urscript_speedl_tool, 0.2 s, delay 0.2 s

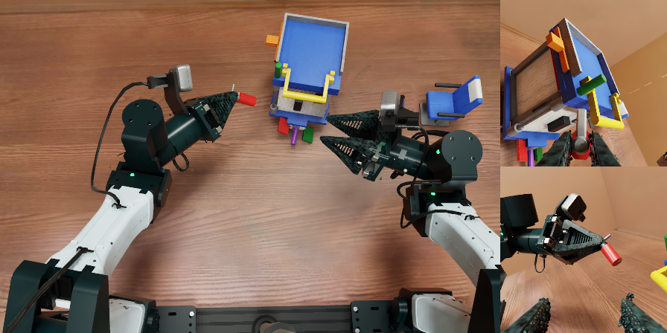R 136 639 283, -94 -3 34, 31 33 89, 41. L -34 666 359, 72 16 68, 52 -77 -37, 9. Camera 899, 0 95 33, 100 0 0

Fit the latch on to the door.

speedl(in_tool([0.001, -0.006, 0.046, 0.18, -0.02, 0.10]), a=5) # right
rq_move(137) # right
speedl(in_tool([-0.006, 0.075, 0.006, -0.28, -0.13, -0.19]), a=5) # left
rq_move(255) # left
